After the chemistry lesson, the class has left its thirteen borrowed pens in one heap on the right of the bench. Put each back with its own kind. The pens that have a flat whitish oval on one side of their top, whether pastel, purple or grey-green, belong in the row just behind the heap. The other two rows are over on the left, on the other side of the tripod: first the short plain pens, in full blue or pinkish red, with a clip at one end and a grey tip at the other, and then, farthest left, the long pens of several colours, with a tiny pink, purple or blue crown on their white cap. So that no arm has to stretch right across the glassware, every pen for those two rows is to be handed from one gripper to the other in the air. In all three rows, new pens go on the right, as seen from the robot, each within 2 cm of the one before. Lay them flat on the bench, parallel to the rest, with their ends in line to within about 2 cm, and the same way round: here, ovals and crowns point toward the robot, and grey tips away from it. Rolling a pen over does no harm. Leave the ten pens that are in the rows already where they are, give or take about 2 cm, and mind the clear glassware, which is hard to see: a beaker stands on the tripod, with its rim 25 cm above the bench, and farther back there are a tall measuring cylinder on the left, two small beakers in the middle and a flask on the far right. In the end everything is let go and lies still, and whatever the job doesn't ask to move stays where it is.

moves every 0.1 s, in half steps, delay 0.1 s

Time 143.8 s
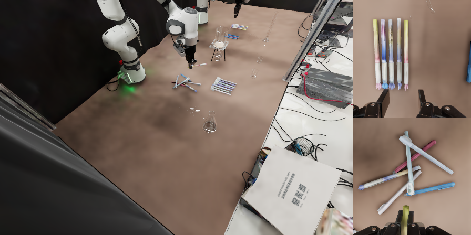C554 R509683484500600501458499591009e419542500 L629686675500600500447501415044e554540719

L503504499
R498498499 L503504499
R498496499 L503504499
R498496499 L503504499
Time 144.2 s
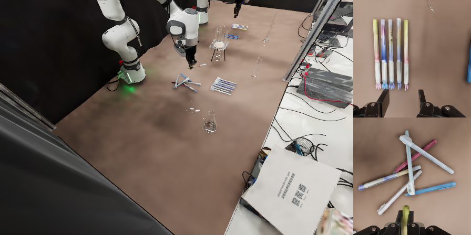C554 R509683484500600501458499591009e419542500 L629686675500600500447501415044e554540719

R498496499 L503504499
R498496499 L503504499
R498496499 L503504499
R498496499 L503504499
R498496499 L505504498
R498496499 L505502498
R498496499 L506500496
R498496499 L505500498
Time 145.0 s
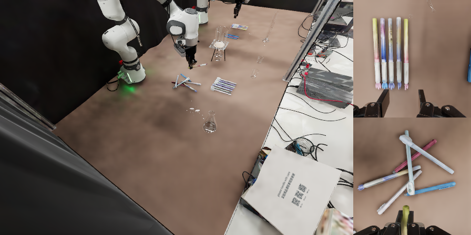C554 R509683484500600501458499591009e419542500 L629687675500600501447501415044e555540719

R498496499
R498496499
R496498498
hold
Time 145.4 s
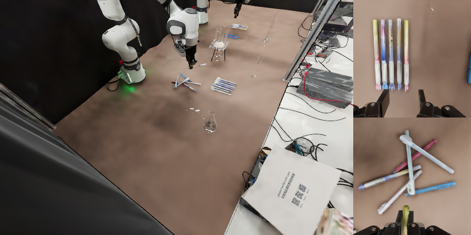C554 R509683484500600501458499591009e419542500 L629687675500600501447501415044e555540719

R496500500
R496500500
R496502500
R500496513503488499491 L487490485496500503500
R504490524507478499491 L474482472494500504500
R514478549516456494491 L446464441488500507500
R524468571522440491491 L422446418481500511500
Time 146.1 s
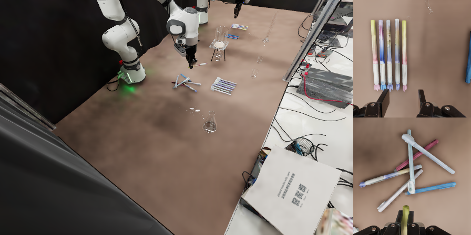C554 R510682485501600502450498587009e418542501 L628686672499600500447499415044e554540719

R532456591529424485491 L398426398475500515500
R538448602531416482491 L385410388473502516500
R540444606532410475491 L377402386470502517500
R542444607532408471491 L375400385470502517500
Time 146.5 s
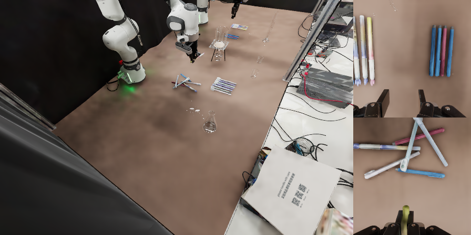C554 R515676499506598516420495560009e416541503 L615678656491599489448486416044e549541724

R544444607532408466491 L375402387470500517500
R544446607531410464491 L375406387470500517500
R546446608531412459491 L375408387470500517500
R546446608528414456491 L376408388470500517500
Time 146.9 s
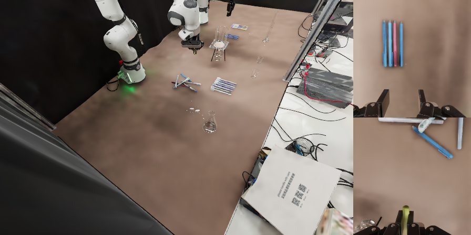C554 R520669514511594533402506517009e414541504 L598667638483596476449471419044e544542732

R546444608528414451491 L376408388472500517500
R546444608527416449491 L377408390472500517500
R548444607525418443491 L378408389471500519500
R551446606524422441491 L380410389471500519500
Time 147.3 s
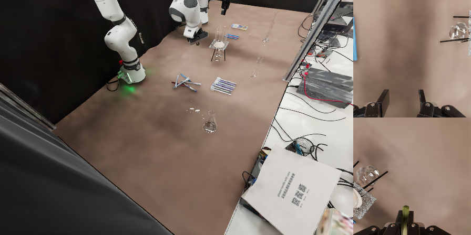C554 R526661530516586549408531476009e413541505 L581655620475590464452456424044e544543736

R553448607524424436491 L385410388472500517500
R555450608524426436491 L388412387472498517500
R559448608521434437491 L389414385472498517500
R567446610520442441491 L390418383473498516500
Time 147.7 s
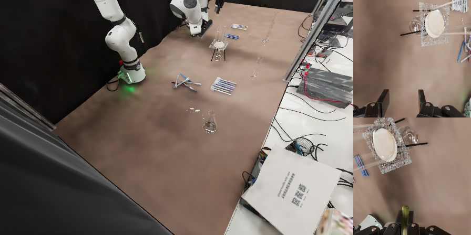C554 R530652546521575563438560449009e414541505 L563643603467581452456442432044e546543736

R572444601517458455491 L391424379474500517500
R571442594515472469491 L393428376474500517500
R564452575512484484491 L400448375477500516500
R556462560511492490491 L407468374479500512500
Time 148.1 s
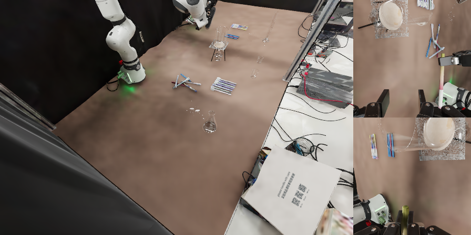C554 R537642559523569569461571442009e416541505 L547631587461571442462430440044e548542731

R544482539511496496491 L426508389486502507500
R534498521509498500491 L443538402492502503500
R530508512508500502491 L463550420
R526510510508500502491 L472548433
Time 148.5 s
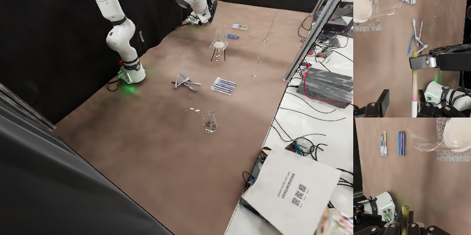C554 R539638563523567570464573442009e417542505 L536634574458567439464426443044e550541718

R524510509508500502491 L479536446
R524510509508500502491 L480524453494498499500
R523508509506500501491 L487508467494498499500
R517508506506500501491 L492498479494498499500
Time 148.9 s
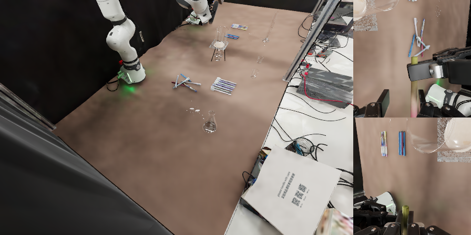C554 R541639563522566571463573443009e419542504 L533640568458568439464426443044e550541708

R512504503 L495492487
R504500500 L498490490494500499500
L499490493494500499500
R494496499 L498490495
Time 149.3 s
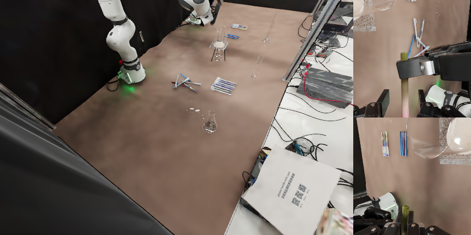C554 R543640564522565573463575445009e422543504 L533640567458567439464426443044e550541706

R493496501 L498492495
R494496499 L499494497
R493496497
R493496497
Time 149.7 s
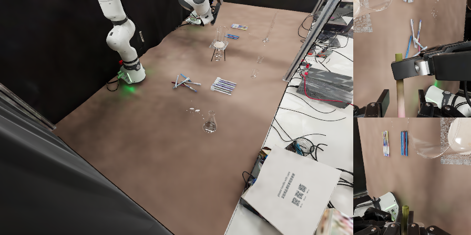C554 R543640564522565573463575445009e423543504 L533639566459566438464425444044e550541706

R493496497
R493496497
R493496497
R493498497
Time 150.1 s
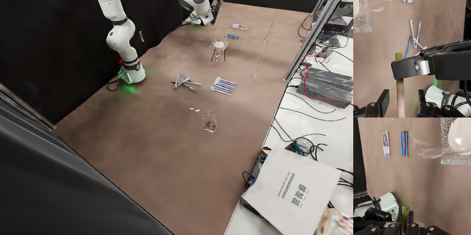C554 R543640564523565573463575445009e422543504 L533639566459566437464425444044e550541706

R492502498
R492504498
R495504497
R496502498
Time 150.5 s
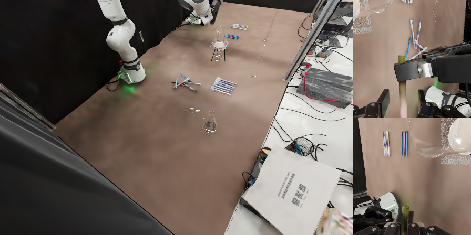C554 R542640564522565573463575444009e422543504 L533639566459566437464425444044e550541706

hold
hold
hold
L499500502500500500460
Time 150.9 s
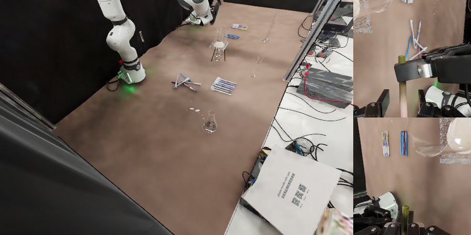C554 R542640564522565573463575444009e421543504 L533639566459566437464425444044e550541706

L499500502500500500460
L499500502500500500460
L499500502500500500472
L499500502500500500488
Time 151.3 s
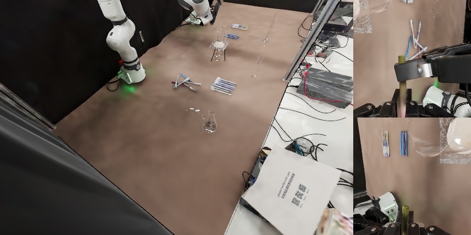C554 R542640564522565573463575444009e421543504 L533639566459566437464425444010e550541706

L499500502500500500490
L499500502500500500490
L499498502500500500490
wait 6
R502500501500500500523
R502500501500500500523
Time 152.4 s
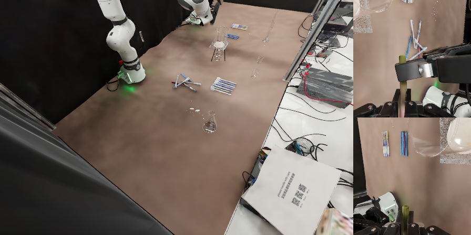C554 R542640564522565573463575444009e421543504 L533639566459566437464425444010e550541706

R502500501500500500523
R502500501500500500514
hold
L504500500
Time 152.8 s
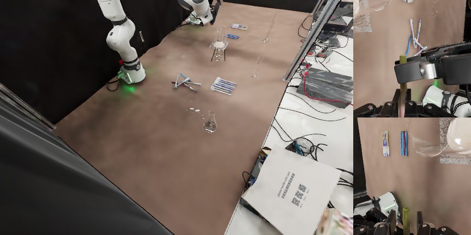C554 R542640564522565573463575444031e421542504 L532639566459566437464425444010e550541706

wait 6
R497488488
R492476474
R477470442494494495500 L512498517
R463470416486486491500 L521496535
R437510390471466482488 L547502564504500497490
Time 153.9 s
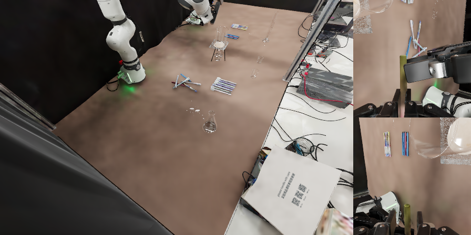C554 R542636559522565573465575444031e419542504 L534639567459566437465425444010e550541708

R417552381457450473488 L565508591506502496490
R403586378450438470488 L587526610512504493490
R399602383450430470500 L600540619520504490490
R399604383452424470500 L606552622523502489490
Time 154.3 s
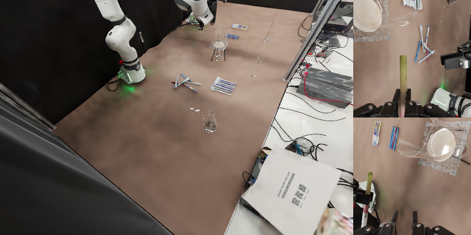C554 R531645542514577563492564423019e414541503 L547643578462571440461429441010e550540715

R401600382455420474500 L607558620526500488490
R401598382458418477500 L606560617526500488490
R403596383460416481500 L605562614526500488490
R403594383464414483500 L605560610526500488490
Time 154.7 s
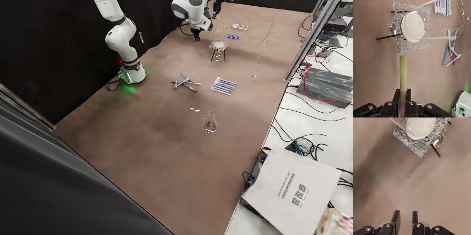C554 R518660526501588548531545416019e413541503 L565652595468580449456440433010e550541722

R406594382467412486500 L606560608526500488490
R408596381469410490500 L606558608526500488490
R413600381470408492500 L607558606526500488490
R418604383475408497500 L607558606526500488490
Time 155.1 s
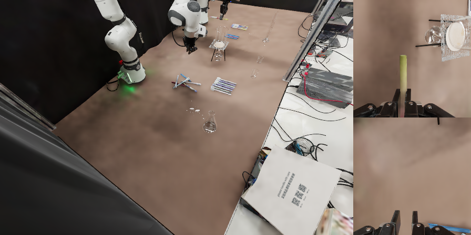C554 R504673509489594531566530431019e414541501 L583662611475588460452453426010e550541724

R422608385478406500500 L607558605526500488490
R424612390483408507500 L609562605526500488490
R428614395487412509500 L611566602527500486490
R439614420491430509500 L614572601528500487490
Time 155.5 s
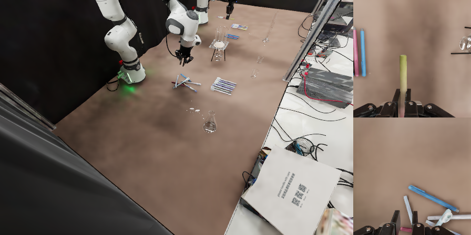C554 R491687492476596512589527463019e419542498 L600669627482594470450465421010e550541723

R450614443497446507500 L617578598528502487490
R465598468498464504500 L620580597528502487490
R476582482501476503500 L623582594528502487490
R487554489500484500500 L627582592528502487490
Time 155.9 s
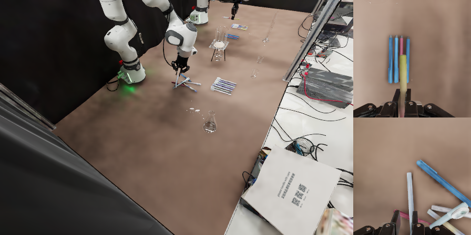C554 R484700486471596506593529479019e427544494 L616678644489598482449479416010e555541718

R495532491501486498500 L632580590527502484490
R498518490501488498500 L627586583527502486490
R501512489499488497500 L619594577526502488490
R501512489499488497500 L592606553521502492490
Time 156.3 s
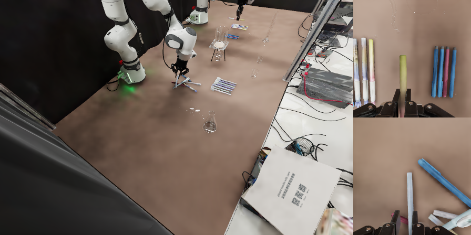C554 R483703486471595506593530480019e431546492 L633688659497600493448493415010e564542711

R501510489499488497500 L570616534516500494490
R497510492501492498500 L545606513512502499490
R495510496 L530592503509502500490
R496508498 L521564497506504501490
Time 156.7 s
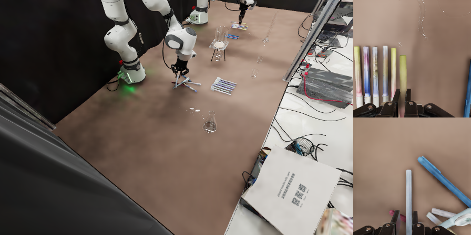C554 R483704485471596504594529484019e431546492 L639701664499600499449499414010e575545703

R500506500 L518538495
R501502503 L514520493
L512512493
L511510492
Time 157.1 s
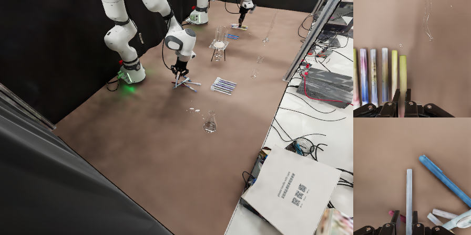C554 R483705485471596504594529484019e432546491 L640704664499600500449500414010e579547699

L510512494
L507512495
L505514498
L504512500
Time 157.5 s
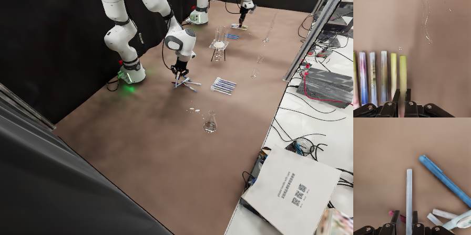C554 R483705485471596504594529484019e432546491 L641705663499600500448500415010e580548698

L504508500
hold
hold
L500496500
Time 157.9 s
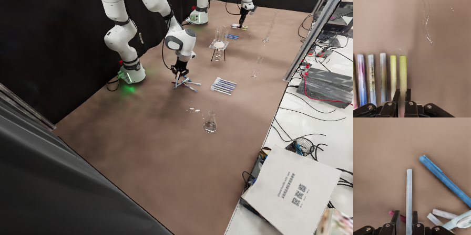C554 R483705485471596504594529484019e432546491 L642706663499600501447500415010e581549697

L497494501
L497494501
L497496501
L497496501
L497496501
L497496501
L497496501
L497496501
L497496501
L497496501
L497496501
L497496501
R497504501 L497496501
R495510502 L497496501
R493518501 L496496503
R490526502 L496498503
R488532501 L496498503
R488536503
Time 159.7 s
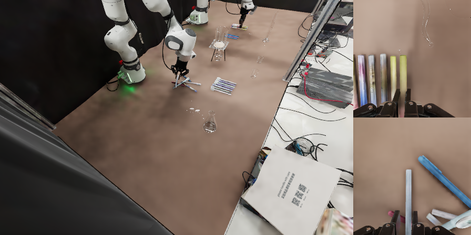C554 R483705485471596505594529484019e432546491 L642706663499600500447500415010e581549698

R487534500 L494506504
R487532498 L491512505500498500490
R488528497 L493514505
R488524497 L496514503
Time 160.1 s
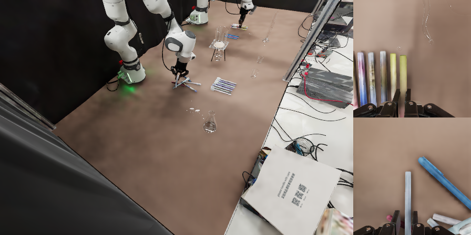C554 R482708486471596505594529484019e434547490 L640706664499600501447500415010e581548698

R489522495 L500514500
R489520495 L502514496
R490518493 L503516495
R490518493 L503518495
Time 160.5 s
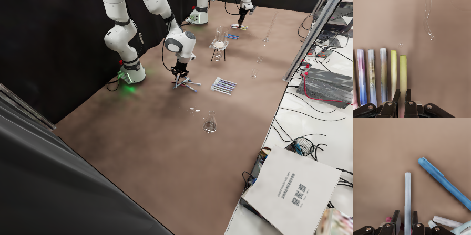C554 R482708486471596506594529484019e435547490 L640707664500600501447500415010e581548698

R490518493 L504518495
R490518493 L504520495
R491516496 L504518495
R493510497 L504518495
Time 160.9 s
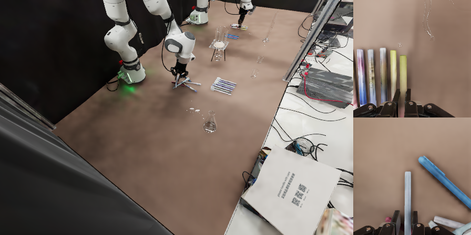C554 R481710486471596505594529484019e436548490 L640707664500600500447500415010e581548698

R499504497499500502480 L504518495500498500514
R501500498498500499480 L504518495500498500508
R503498499498500499480 L504518495500498500508
R504496500500500500491 L504518495
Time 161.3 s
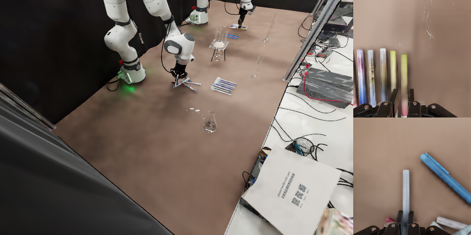C554 R481711485471596504594529484009e437548489 L640707664500600500447500415019e581549697

R504496502500500500491 L504514495
R504496502500500500491 L504508495
R504496502 L507500495
R503496499 L507496495
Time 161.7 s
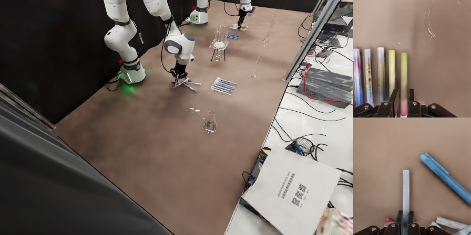C554 R481711485471596504594529484009e437548489 L640710664500600501448500415017e583550696

R503496499 L504496495
R503496499
R503496499
L496498503
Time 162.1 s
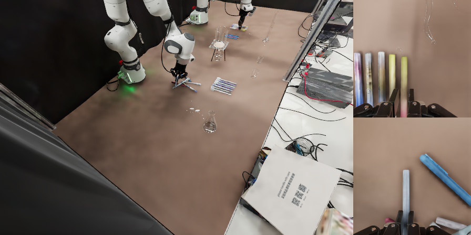C554 R481711485471596504594529484009e437548489 L641709663500600500448500414017e583550696

R500484500 L496484503
R498472499 L496468503
R498452499 L496438503
R496434498 L496410503
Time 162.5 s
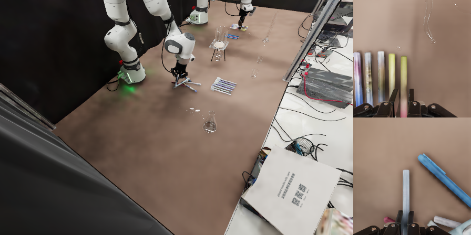C554 R482710485471596504594529484009e435547490 L641709663499600500448500414017e581549697

R503412479498508495491 L474382517
R509398462496516489491 L454364531
R518402425492530480491 L429378546499500497526
R520412392490542475491 L409402556500500496526
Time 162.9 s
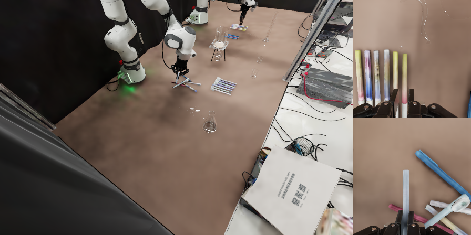C554 R486698480475597502594524478009e426544493 L639694664498600501448500414018e572545705

R518426374490550471491 L410434554500500496526
R518438369492554470491 L421458549500502496513
R518450384494550471491 L447474537
R518458402495544473491 L467484527
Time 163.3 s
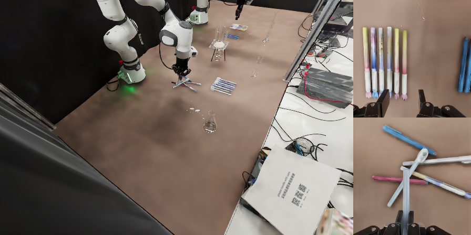C554 R491688460490600500588509454009e417542494 L629687669498600500448499414044e560541715

R516468430496534480491 L482488520
R514474451499526484491 L490490517
R510484474501516489491 L492490516
R506490487501510494491 L492490516
